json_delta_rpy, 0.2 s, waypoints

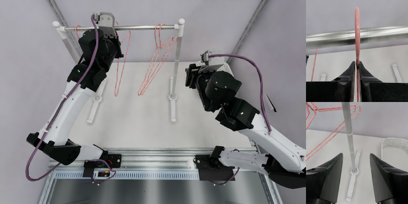R 276 -135 439, 99 14 -1, 14 -99 2, 46. L 405 172 466, 99 -11 -8, -11 -99 -1, 4. Camera -121 11 851, 51 2 -86, 1 -100 -2

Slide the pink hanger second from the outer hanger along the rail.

{"right": {"position": {"x": 0.4, "y": -0.1, "z": -0.9}, "rotation": {"roll": 0.1, "pitch": 0.0, "yaw": -0.2}, "grip": 0.55}, "left": {"position": {"x": -6.4, "y": 43.9, "z": -10.0}, "rotation": {"roll": 0.6, "pitch": 1.0, "yaw": 8.8}, "grip": 0.00}}
